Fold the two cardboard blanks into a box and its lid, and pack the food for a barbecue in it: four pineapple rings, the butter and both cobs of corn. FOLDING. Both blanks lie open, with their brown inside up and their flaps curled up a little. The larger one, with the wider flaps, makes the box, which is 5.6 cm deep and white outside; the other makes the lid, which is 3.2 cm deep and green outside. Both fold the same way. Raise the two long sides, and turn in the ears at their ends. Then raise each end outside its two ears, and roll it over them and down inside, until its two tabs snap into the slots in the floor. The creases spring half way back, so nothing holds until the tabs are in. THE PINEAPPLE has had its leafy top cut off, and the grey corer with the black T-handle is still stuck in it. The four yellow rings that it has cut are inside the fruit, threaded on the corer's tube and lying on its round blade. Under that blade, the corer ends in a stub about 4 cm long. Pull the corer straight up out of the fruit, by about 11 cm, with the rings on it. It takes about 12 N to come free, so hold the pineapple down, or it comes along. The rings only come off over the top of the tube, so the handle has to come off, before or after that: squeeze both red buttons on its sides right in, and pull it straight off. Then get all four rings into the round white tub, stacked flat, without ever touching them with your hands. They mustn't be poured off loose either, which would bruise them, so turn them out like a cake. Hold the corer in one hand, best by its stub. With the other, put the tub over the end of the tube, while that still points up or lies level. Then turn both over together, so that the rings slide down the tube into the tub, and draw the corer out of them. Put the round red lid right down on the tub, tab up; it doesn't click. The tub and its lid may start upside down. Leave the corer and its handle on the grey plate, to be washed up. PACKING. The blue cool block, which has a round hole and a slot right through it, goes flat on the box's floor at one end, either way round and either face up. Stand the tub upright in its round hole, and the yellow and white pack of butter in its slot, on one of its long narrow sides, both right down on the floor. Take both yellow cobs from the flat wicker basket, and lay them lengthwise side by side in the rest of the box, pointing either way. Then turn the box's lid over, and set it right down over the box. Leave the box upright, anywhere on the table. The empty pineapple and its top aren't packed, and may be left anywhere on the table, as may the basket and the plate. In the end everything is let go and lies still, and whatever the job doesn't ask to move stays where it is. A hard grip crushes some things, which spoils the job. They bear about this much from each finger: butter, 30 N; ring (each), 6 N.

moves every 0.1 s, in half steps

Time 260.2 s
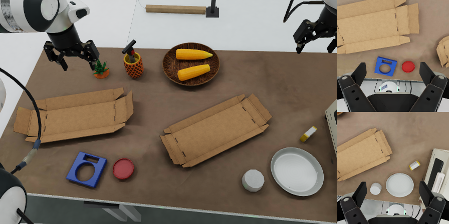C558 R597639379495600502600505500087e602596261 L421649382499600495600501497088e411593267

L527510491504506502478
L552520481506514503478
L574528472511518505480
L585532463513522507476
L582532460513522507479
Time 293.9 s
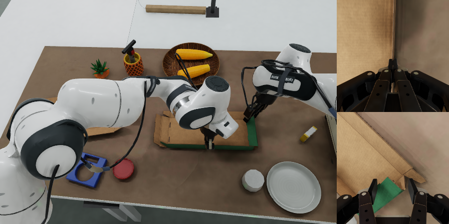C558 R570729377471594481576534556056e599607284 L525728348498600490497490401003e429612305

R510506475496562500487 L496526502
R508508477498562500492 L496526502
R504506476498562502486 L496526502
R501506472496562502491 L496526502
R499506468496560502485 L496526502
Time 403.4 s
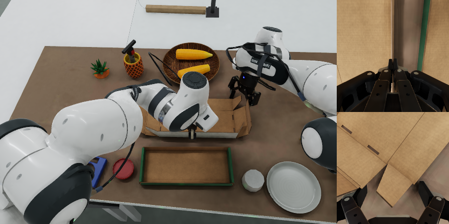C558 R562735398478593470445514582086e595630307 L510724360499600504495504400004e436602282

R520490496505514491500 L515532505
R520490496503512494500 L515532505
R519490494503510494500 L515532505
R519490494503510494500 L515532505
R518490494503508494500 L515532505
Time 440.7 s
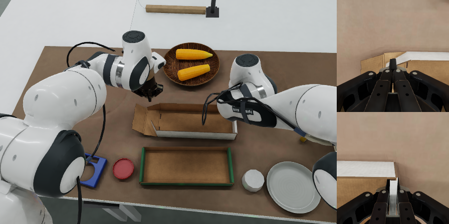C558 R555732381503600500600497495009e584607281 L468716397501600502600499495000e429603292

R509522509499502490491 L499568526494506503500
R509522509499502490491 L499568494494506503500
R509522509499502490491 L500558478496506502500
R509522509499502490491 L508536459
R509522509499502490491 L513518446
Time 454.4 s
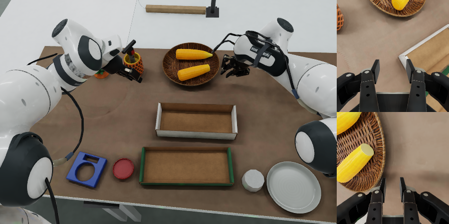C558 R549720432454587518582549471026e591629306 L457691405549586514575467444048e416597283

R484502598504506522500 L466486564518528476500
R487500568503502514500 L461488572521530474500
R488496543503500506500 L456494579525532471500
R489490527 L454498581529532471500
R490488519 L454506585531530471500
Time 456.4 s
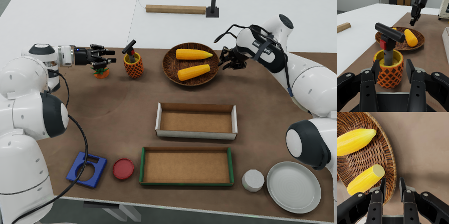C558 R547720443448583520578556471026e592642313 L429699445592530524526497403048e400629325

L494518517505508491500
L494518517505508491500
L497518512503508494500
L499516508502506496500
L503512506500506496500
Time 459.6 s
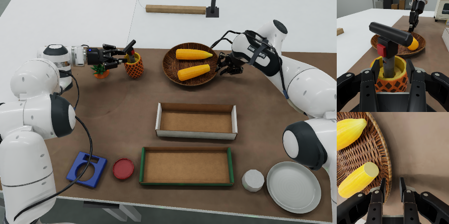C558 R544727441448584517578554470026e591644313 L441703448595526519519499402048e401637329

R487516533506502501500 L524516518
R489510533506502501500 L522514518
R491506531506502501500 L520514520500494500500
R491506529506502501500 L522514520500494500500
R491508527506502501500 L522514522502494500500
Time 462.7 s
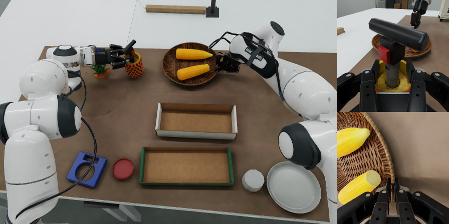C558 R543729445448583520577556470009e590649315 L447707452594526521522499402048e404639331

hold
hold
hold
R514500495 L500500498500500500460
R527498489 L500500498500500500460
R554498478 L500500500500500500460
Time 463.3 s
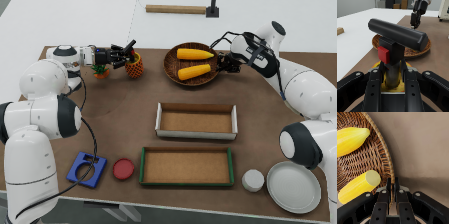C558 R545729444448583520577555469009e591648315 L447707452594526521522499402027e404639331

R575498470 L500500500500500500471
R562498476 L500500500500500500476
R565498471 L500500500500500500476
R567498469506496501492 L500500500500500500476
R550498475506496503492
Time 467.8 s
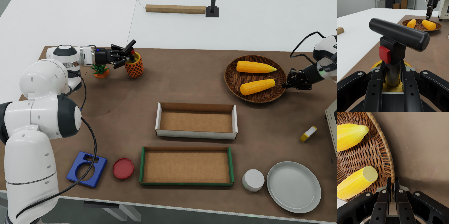C558 R614728417448583519578556471008e617623300 L447707452594526521522499402025e404639331

R499498512
R501500510
R503502506
R502502504
hold
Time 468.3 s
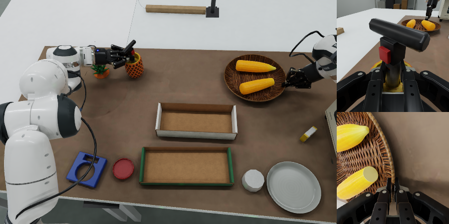C558 R614728418448583520578556471008e616623300 L447707452594526521522499402025e404639331

hold
hold
hold
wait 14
L500476500
L500454500
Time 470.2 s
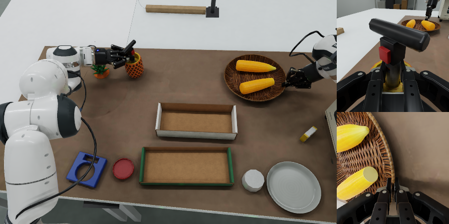C558 R614728418448583520578556470008e616623300 L448706452594526521521499402025e404639330

L500432498
L502414498
L531420487
L558436474498498498490
L575456464
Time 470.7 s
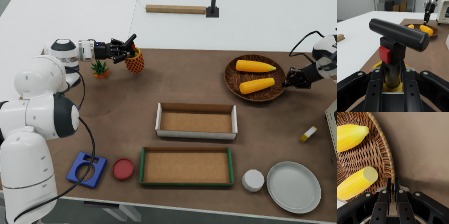C558 R614728418448583520578556470008e616623300 L451697451595526520521500402025e405634328

L588474459498494500490
L592480458498494500490
L590482457500492500490
L563476469502492498490
L559474472504492498490
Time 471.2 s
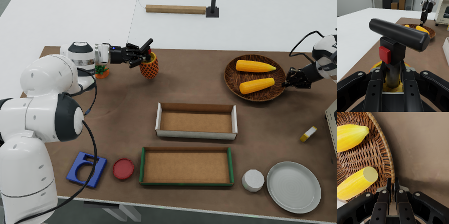C558 R614728418448583520578556470008e616623300 L468699443594528519521498402025e412627323

L561474472506490495490
L571474471506490495490
L558474476504490496490
L562474476504492496490
L566472475504492496490
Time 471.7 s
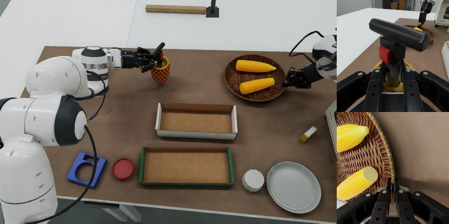C558 R614728418448583520578555470008e616623300 L481699437594528521522498402025e417622319

L574472472506490495490
L556472480506490495490
L560472478504490496490
L564472477504492496490
L572472475504490496490
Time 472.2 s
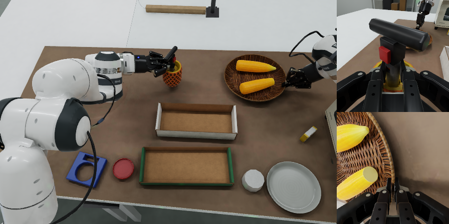C558 R614728418448583520578555470008e616623300 L493700432593528522523498403025e421619316

L556472482504492498490
L560474482504492498490
L562472482506490495490
L572474479506490495490
L555474484504490496490
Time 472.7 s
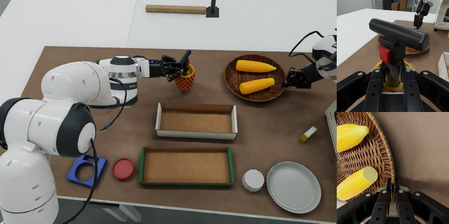C558 R614728418448583520578555470008e616623300 L507701426593528523525498403025e425618313

L558474482504492496490
L562472482504492496490
L572472481504490496490
L557472486504490496490
L561472484504492496490
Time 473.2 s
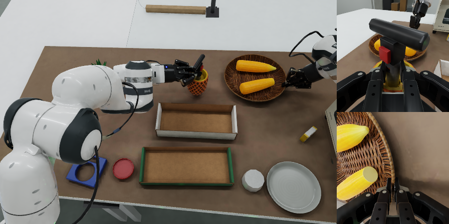C558 R614728418448583520578555470008e616623300 L522702419593528525526498404025e430617311

L559474486504492496490
L559474486506492495490
L557474488506490495490
L538472498504492496490
L517484508504492496490
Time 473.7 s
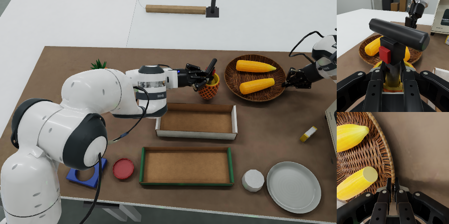C558 R614728418448583520578555470008e616623300 L533702414592528526527499404025e434617309

L502492518504492496490
L494500523504492496490
L496504521504494496490
L496504522503494494490
L498496524503494494490
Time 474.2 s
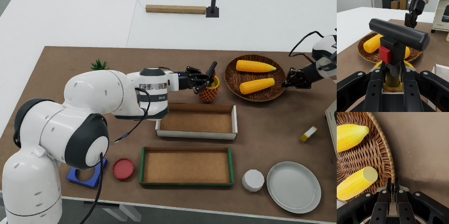C558 R614728418448583520578555470008e616623300 L533705413592529526527499404025e434618310

L498494524503494494490
L498492524503494494490
L500496524503494494490
L500500524503494494490
L500500524503494494490
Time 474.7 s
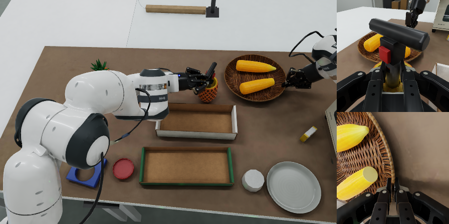C558 R614728418448583520578555470008e616623300 L533707414592529527528499404025e435618310

L500498522503494494490
L500498522503496494490
L500498522504496496490
L500498520504496496490
L500498520504496496490
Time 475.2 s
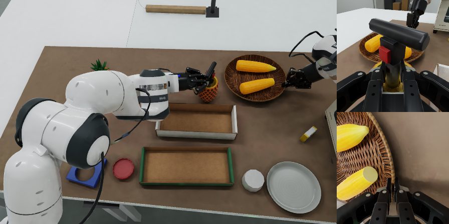C558 R614728418448583520578555470008e616623300 L533707414592528528529499404025e435619311

L500498518
L499498514
L501498508
hold
hold
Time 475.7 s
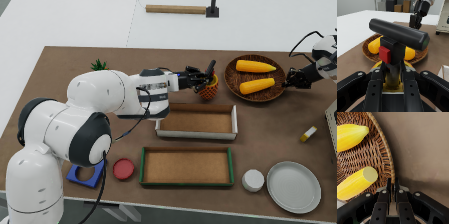C558 R614728418448583520578555470008e616623300 L533707417592526529530500405025e435620312

hold
hold
R498498500500500502514 L500498498
R498496498500500502506
R498494498500500502522 L500498498500500500514
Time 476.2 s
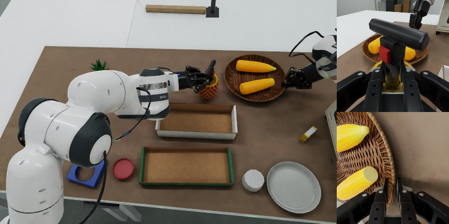C558 R614728418448583520578555470016e616623300 L533707417592526529530500405025e435620312

R496492498500500502514 L500498498500500500509
R496492498500500502515 L500498500500500500522
R496492498 L498498498498500500514
R501464494 L498502498498500500510
R509436489500500500500 L498504496
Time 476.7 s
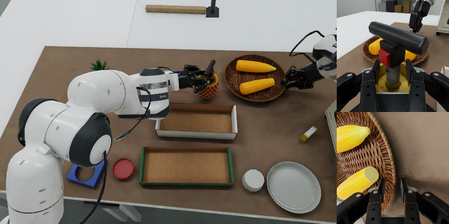C558 R614727418448583520578555470030e616622299 L533706417592526530530500405046e435620311

R515414484 L498504496
R492410485499500494512 L469496487
R470416485497502490512 L442488480
R448428483495500486512 L417480470
R452454483495500486500 L427476469
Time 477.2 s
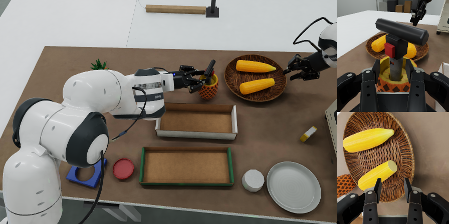C558 R611710418450584522578554469042e614616294 L527705417592526531532499405046e433617310

R448458483494500484511 L423474456500504504500
R452458485494502482511 L420478446501506508500
R450450487496502480511 L413480436501508512500
R463462490498502484500 L430484445501508510500
R459460492498502484510 L431486437501510514489
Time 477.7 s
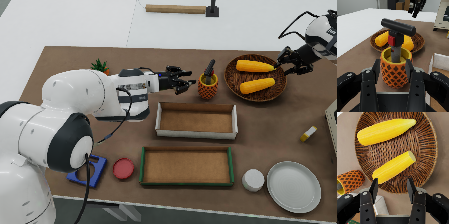C558 R601701417455587520581549468053e608611290 L514702413591528531532501405046e428611304

R457460492498504482509 L428492429500510518489
R449456495498504478509 L422496421500512524490
R457466496500504482500 L437494432498510520500
R451464497500504482500 L433494432498510520492
R452464499500504480500 L429496431498510524492
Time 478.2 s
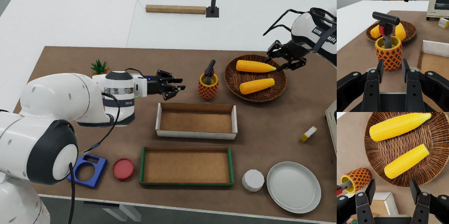C558 R590692416463591520584542465062e603608286 L502701403589538526526506404031e423604295

R444462500500504478500 L418500426499510528492
R456470500500504482500 L433500438498506522500
R450468505500504482500 L431500437498506522493
R446470507500504480500 L427502433499508526494
R439466510500504478500 L417506430499510528494
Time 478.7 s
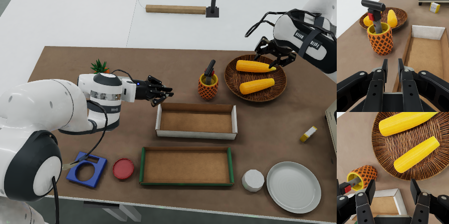C558 R578686415471594520586534462062e599606283 L490701394585549522520509402020e419599286

R449472511500504480500 L432502443498506524500
R445476510500504480500 L430502443498506524500
R441480508498504478500 L427506437499508526500
R432480507498504476500 L419508432499510528500
R445484510498502480500 L432504445500508522500
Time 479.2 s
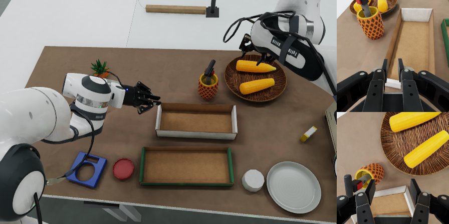C558 R566681415480596521588527460062e594606282 L479703385579559518514510402020e415596278

R441490514498504480500 L430504445500508522500
R440500518498504478500 L428508441501508526500
R428504521498506476500 L419512434499510528500
R442506522498504480500 L434506446500508524500
R436512523498504480500 L430506447500508522500
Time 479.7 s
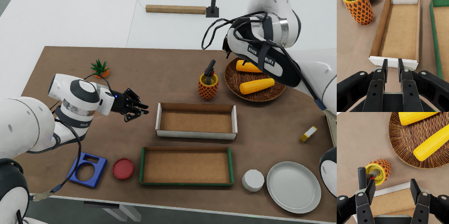C558 R552679413490597520588518457062e588607283 L467704376572568513507511401020e411593270

R436518525498504478500 L426510443500508524500
R428520523497504474500 L417514438501510528500
R440518524500504478500 L432510449500508522500
R436522527500504478500 L432508449500508522500
R434524527500504478500 L428512445500510524500
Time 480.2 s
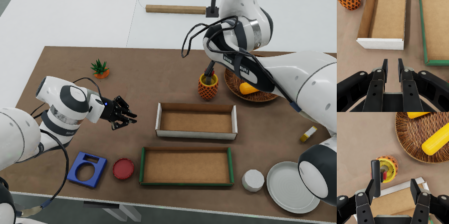C558 R540682413499598518589509455062e581612288 L455707368565576510501512401020e408593262

R426528526500506476500 L419516438499512528500
R440522526502504480500 L435510450500510522500
R462516526502502484500 L434510448500510522500
R486510525503502488500 L430512445498510522500
R502502524501502490500 L419518438498512524500
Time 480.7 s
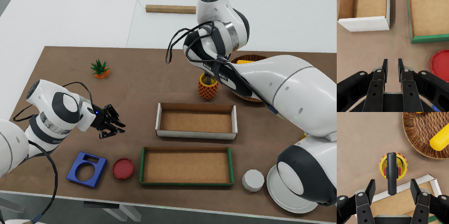C558 R529686414507598518588502453062e574620293 L442711359554584505493511401020e406592254

R506500519501500492500 L435512450498510520500
R504500518501500492500 L434512446498510520500
R501502514501498494500 L430514445498512522500
R499502514501498494500 L421518438496514524500
R497500512 L437512450498512520500
